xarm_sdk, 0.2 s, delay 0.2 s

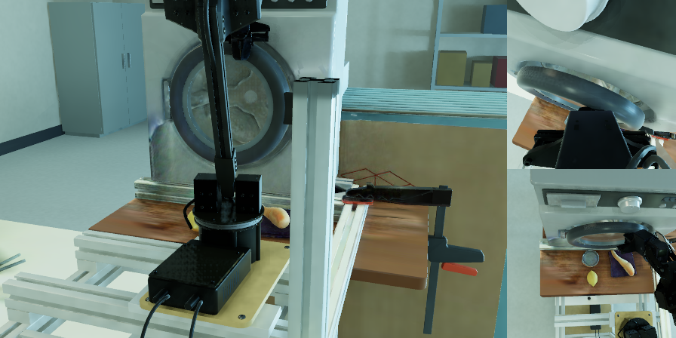R 274 85 322, 57 23 -79, 36 -93 -1, 0. Camera -623 -256 392, 90 32 -29, 33 -94 0
arm.set_servo_cartesian([273.9, 84.7, 322.1, -179.4, -38.0, 20.8])
arm.set_gripper_position(0)

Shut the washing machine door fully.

arm.set_servo_cartesian([257.7, 76.5, 350.8, -179.0, -39.0, 19.5])
arm.set_gripper_position(622)
